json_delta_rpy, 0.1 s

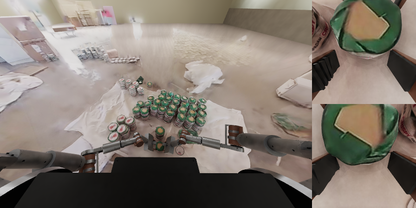R 413 -88 32, 11 40 -91, 97 -26 0, 72. L 427 11 29, 0 -50 -86, -100 0 1, 72. Base. Camera 153 0 964, 67 0 -75, 0 -100 1

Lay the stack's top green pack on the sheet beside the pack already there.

{"right": {"position": {"x": -1.6, "y": 0.9, "z": 3.0}, "rotation": {"roll": 0.1, "pitch": 0.1, "yaw": 0.2}}, "left": {"position": {"x": -0.5, "y": 0.2, "z": 2.4}, "rotation": {"roll": 0.0, "pitch": 0.0, "yaw": -0.2}}}
